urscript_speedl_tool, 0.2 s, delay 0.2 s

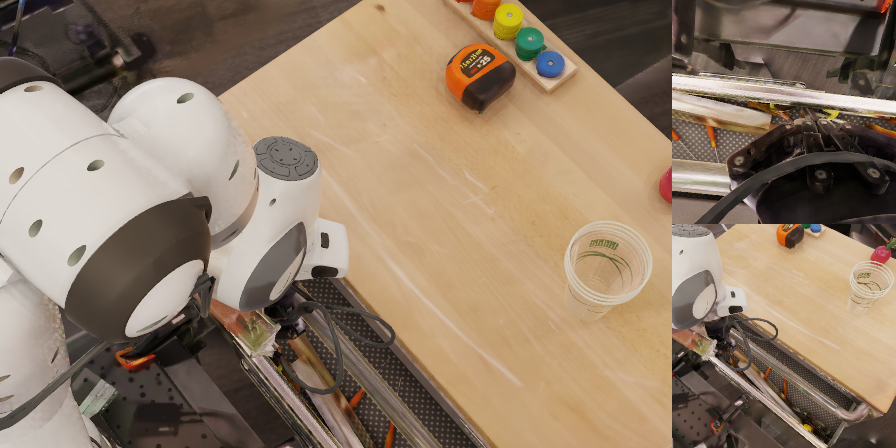R -94 1298 468, -12 97 -21, -72 6 70, 0. Camera 1231, 0 90 43, 100 0 0

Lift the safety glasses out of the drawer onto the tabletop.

speedl(in_tool([-0.002, 0.001, 0.000, 0.00, 0.00, 0.00]), a=5)
rq_move(254)
